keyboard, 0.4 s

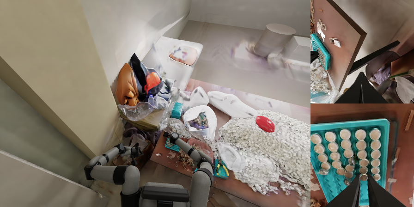R 172 1227 539, 1 100 0, 40 0 92, 10. L -114 1201 424, 71 70 7, -70 71 -7, 0. Camera 1257, 0 77 63, 100 0 0

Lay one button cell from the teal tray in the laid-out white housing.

R> d1 r6 s1 x5
